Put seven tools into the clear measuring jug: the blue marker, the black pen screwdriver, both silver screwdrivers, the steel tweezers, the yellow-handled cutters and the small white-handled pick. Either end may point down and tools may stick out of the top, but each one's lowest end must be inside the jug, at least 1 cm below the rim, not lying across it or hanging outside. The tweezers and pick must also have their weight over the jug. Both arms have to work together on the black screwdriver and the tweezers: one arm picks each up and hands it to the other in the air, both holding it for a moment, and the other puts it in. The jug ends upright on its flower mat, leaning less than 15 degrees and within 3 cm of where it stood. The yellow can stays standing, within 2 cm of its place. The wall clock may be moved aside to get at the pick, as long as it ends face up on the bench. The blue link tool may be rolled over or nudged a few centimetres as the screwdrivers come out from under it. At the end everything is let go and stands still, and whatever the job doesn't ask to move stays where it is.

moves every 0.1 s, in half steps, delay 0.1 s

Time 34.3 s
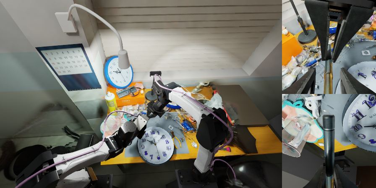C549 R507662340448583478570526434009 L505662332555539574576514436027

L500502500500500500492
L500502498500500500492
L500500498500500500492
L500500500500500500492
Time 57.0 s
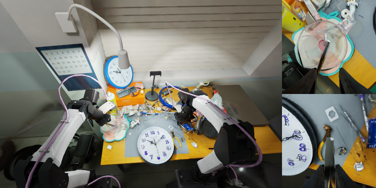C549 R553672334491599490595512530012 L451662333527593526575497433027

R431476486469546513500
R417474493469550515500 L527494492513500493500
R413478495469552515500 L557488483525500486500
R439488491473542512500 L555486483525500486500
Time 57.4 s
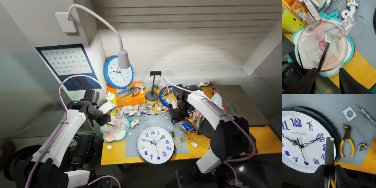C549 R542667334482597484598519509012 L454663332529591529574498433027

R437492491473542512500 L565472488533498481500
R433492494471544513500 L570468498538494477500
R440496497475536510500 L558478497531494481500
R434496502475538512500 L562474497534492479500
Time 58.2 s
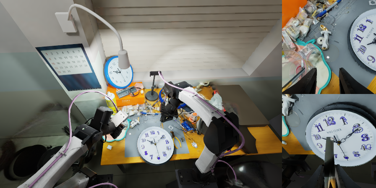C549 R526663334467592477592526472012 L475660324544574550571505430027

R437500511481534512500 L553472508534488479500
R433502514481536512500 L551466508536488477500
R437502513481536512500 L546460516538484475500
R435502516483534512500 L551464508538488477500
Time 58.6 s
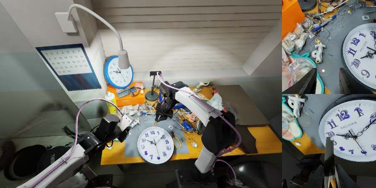C549 R518662335460588477585527455012 L485661322550563559571510430027

R449504514487526509500 L533464511528488480500
R457504514487522509500 L524458518526486480500
R461506513487520509500 L521462516524486480500
R461506513489518509500 L525472508523490482500
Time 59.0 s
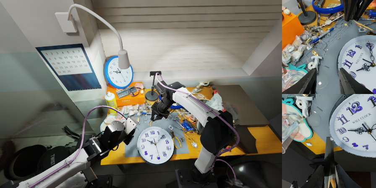C549 R513661336455586478579527444012 L491659321553553566572512432027

R463506511491516509500 L523476506521492484500
R465506511491514507500 L517476509519490486500
R467508511491512507500 L515474509517490487500
R469508511491512507500 L515476507515492487500
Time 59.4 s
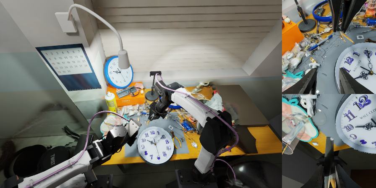C549 R510660337452585479574527438012 L495658320555547569573514433027

R469508511491512507500 L515478507515492487500
R473508510493508507500 L510482505513492489500
R479510508494506504500 L504482506511492489500
R483510510494504504500 L499482508509492491500
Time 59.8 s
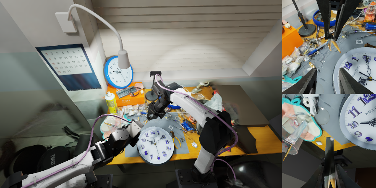C549 R508660337450584479571526434012 L497658320555543571573515434027

R485510509496502504500 L497482508507494491500
R487510507 L497486506505494492500
R487510507 L497488506503494494500
R488510505 L496488504503496494500
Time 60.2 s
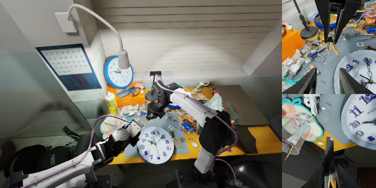C549 R507661338449583479570526433012 L497657321555541573575515435027

R490506503 L498490502
R494500503 L500492500
L500496500
hold
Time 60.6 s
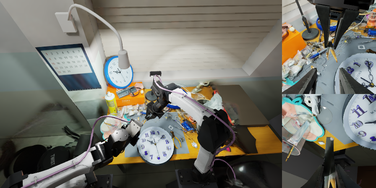C549 R506661338448582478570527433012 L497656321555538574576514437027

hold
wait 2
L513510513
L524516522498500502500
L526518524
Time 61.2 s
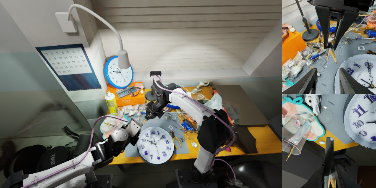C549 R505661338448582478570527433012 L498657322555539574576515436027

L526510526
L524490528
L525486530506502496500
L522482528506500496500
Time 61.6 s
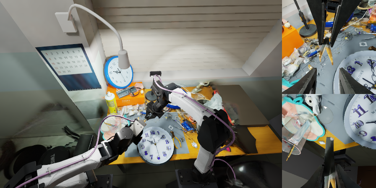C549 R505661338448582478570527433012 L500662325553542574576515437027

L522480526506502496500
L520482524506502496500
L518484525504502496500
L518486525
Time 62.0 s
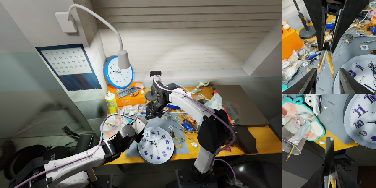C549 R505661338448582478570527433012 L502663327553541574576515437027

L516484521
L513482515
L511482511
L509484511
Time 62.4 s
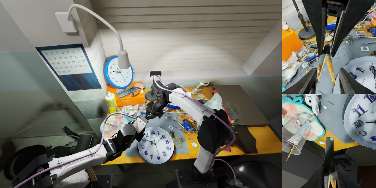C549 R505661338448582478570527433012 L503663328553541574576514437027

L509484511
L509484511
L507488509
L504494504
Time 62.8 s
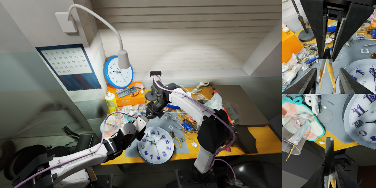C549 R505661338448582478570526433012 L504661330554539574576514437027

hold
hold
hold
L500500500500500500495
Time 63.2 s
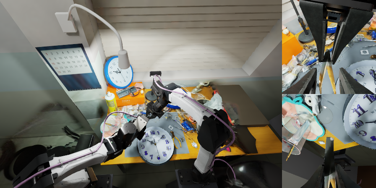C549 R505661338448582478570526433012 L505661330555539574576515436026

L500500500500500500495
L500500500500500500492
L498500500500500500492
L500500500500500500492
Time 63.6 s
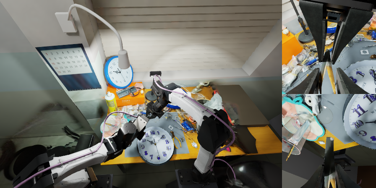C549 R506661338448582478570526433012 L504661330554539574576515436017

L500500500500500500493
L500500500500500500494
L500500500500500500495
L500500500500500500495
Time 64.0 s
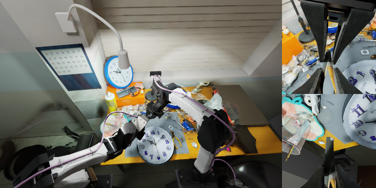C549 R506661338448582478570526433012 L504661330554539574576515437014

L500500500500500500506
hold
hold
hold
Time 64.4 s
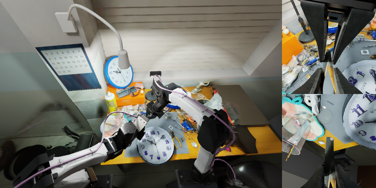C549 R506661338448582478570526433012 L504661330554539574576515437014

R500500500500500500514
R500500500500500500506
hold
hold
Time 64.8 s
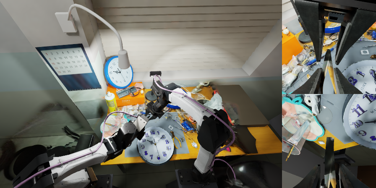C549 R506661338448582478570526433019 L504661330554539574576515437014

hold
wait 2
R521480506502496500500
R541458515504492498500
R554446515504490498500
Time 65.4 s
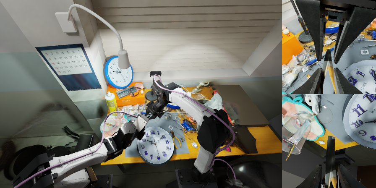C549 R507658339448583479570528434019 L504661330554539574576515436014

R567472508507478491500 L470494505486494505500
R572508494509466485500 L443488511475488510500
R555526485507466483500 L443488509475488510500
R555534489511462483500 L432492502467486511500
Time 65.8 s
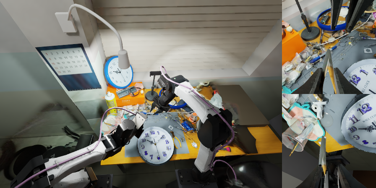C549 R515655343452585480576530443019 L499656333550543575579513440014

R558536495515458485500 L423512495457488516500
R550530496513466487500 L433522494459488516500
R556536497513464485500 L427518490457488516500
R560544495513460483500 L423520487453488516500
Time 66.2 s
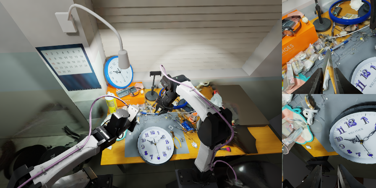C549 R521657344459589481586530458019 L490654336542556571582509444014

R550538494509466485500 L435520486461490513500
R556540495511462485500 L429520488457488514500
R558540499515458485500 L426532482449488516500
R548534496511466487500 L438530483457490514500
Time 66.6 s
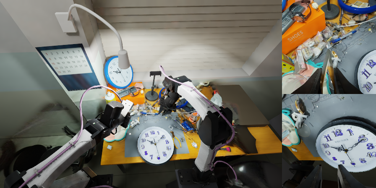C549 R528662345468593481593527475019 L479652338534570563586504450014

R552534502515464487500 L432524484457490514500
R555534505519458486500 L426528478451490516500
R546528502515466489500 L440524481459494514500
R552524504519464488500 L432522480457492514500
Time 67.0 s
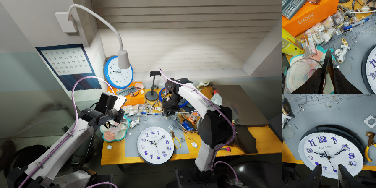C549 R535668345477596482597522491019 L467652342524581554591501458014

R555524505523458488500 L428524474453492516500
R546518502519466490500 L444520477459494514500
R551514506523462488500 L458542474467496511500
R555516509527458488500 L473568464470500507500
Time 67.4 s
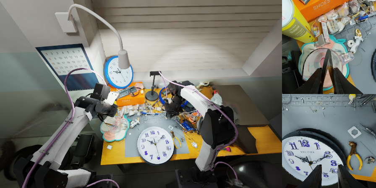C549 R541673347484598486598517508019 L459653343517589543593500463014

R559518509527456488500 L483592467476500504500
R559518511525458488500 L487612471480500504500
R549516514523460488500 L496608478488502503500
R547516510523460488500 L499598490
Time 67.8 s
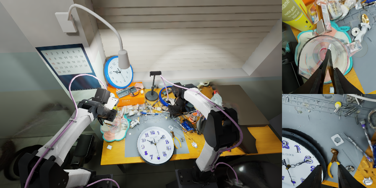C549 R550678348492599494595510529019 L456668339515593534593498463014

R547516510523460488500 L502592498
R547512508523462490500 L502590500
R553518513527458488500 L502564500
R558524515529454485500 L502536500
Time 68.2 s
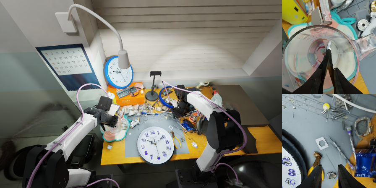C549 R556682348496600501590503544019 L456680339515593534593499463014

R554540515527456486500 L502514498
R544548518523462488500 L499512492
R534548519521468490500 L499516484494500501500
R519528516518476494500 L498518480492500501500
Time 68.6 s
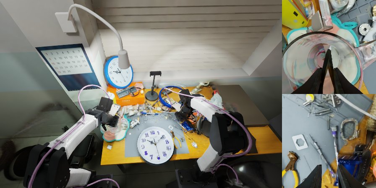C549 R564690349501600509581494558019 L457679341516592537593499463014

R511526513508484495500 L496516482492500501500
R505524510502490498500 L499510486494500501500
R504532502494494497500 L499504490
R504534496492496497500 L499504490
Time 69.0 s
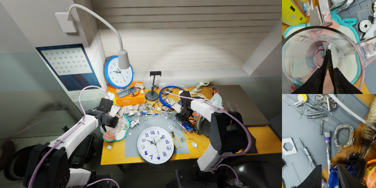C549 R565694351501599511577492563019 L457681340516592535593499463014

R504528496492498499500 L499504492
R502520498494498499500 L499502494
R502520500494498499500
R502518500494498499500
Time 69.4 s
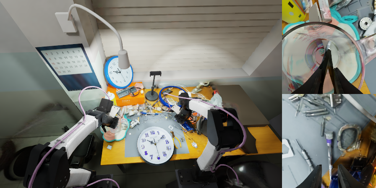C549 R565699350502600506577495563019 L457682338515593534593498463014

R502516500
R504510498
R504506498
R502504498
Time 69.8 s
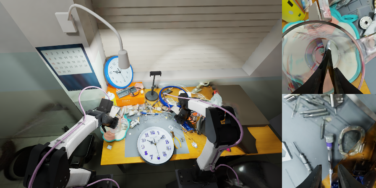C549 R565700350502600505577495563019 L457682338515593533593498463014

R504504496
R504504496
R504504496
R504504496
R502504496
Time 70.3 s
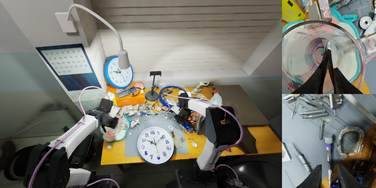C549 R565700351502600506577495564019 L457682338515593533593498463014

R502504496
R502502496
R500502496
R500502496
R500502496
R499504492496498500500 L500498502500500500514
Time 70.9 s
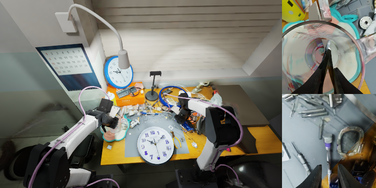C549 R565700351502600505577495564019 L457682338515593533593498463014

R501506488496496500500 L500498502500500500514
R501514488494496501500 L500498502500500500509
R499522490490498499500
R500524496490498499500 L500476498
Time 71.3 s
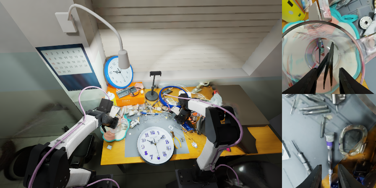C549 R566702349502600503576496565019 L457682338515593533593498463027

R498520498492498501500 L497458494
R498508504 L497446494
R497498508 L498456496
R497498510500500500500 L497466492
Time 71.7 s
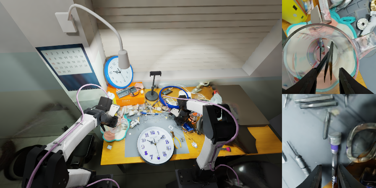C549 R566705348503600499575499566019 L457675338516592535593498463027

R497500508 L497476490
R497502510 L497472492
R499502508 L497470494
R499504508498500500500 L498472496
